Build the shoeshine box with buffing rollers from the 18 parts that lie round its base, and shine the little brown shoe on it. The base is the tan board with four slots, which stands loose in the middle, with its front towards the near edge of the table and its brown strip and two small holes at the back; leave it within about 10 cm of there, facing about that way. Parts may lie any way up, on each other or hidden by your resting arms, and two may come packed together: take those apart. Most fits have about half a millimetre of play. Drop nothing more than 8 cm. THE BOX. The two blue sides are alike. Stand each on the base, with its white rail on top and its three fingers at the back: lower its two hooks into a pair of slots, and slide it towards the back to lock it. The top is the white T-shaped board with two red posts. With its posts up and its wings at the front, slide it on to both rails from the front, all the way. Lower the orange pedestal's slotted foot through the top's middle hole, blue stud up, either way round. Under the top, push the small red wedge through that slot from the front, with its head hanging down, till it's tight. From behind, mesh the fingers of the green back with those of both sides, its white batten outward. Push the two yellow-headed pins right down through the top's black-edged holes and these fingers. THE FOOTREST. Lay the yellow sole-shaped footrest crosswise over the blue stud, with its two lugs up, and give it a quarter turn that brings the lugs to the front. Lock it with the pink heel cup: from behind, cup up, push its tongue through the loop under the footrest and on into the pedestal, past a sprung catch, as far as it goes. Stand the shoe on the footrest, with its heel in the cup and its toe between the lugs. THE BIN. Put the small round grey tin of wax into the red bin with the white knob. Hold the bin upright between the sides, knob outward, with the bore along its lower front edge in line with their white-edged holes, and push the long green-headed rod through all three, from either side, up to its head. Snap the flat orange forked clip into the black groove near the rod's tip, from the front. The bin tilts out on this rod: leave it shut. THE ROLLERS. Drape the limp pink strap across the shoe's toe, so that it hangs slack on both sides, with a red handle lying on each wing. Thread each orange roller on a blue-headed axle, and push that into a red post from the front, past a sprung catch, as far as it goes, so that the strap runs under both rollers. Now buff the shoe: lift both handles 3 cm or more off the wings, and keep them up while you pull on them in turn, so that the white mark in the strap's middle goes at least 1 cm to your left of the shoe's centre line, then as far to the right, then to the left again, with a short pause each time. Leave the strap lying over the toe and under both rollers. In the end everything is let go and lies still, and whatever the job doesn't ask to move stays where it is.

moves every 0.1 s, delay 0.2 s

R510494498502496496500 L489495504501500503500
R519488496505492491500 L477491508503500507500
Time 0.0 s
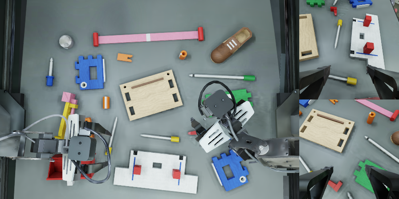C586 R536664257465584541420496440064 L471660225571569486503516599063

R529476492506486486500 L464479512505501510500
R535468490506483482500 L457471517508502512500
R541465490502481480500 L450468519508502515500
R542463489499481479500 L448467520507501517500
R543463489494481479500 L448466519506501519500
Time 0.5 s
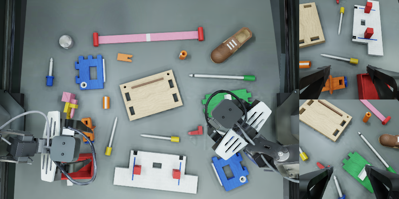C586 R546656254474587541435516426064 L457654228559580489503511599063

R543462489491481478500 L448465518505501520500
R543462489486481479500 L446465517505500524500
R543463489483481480500 L446465517504499527500
R540465489481482483500 L449467516503499530500
R537466488479482485500 L452469516502498532500
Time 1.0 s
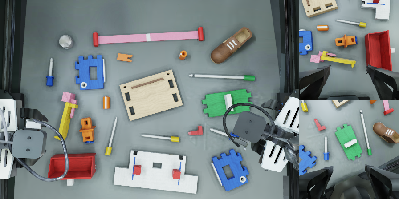C586 R565643250496596526472524407064 L433641236529596496503503600063

R528472490482487490500 L464475512501497527500
R521478492485491494500 L474480508501497521500
R510486495491495498500 L488488504500498511500
R502491497496498500500 L497493502500499504500
R498495499 L502495501
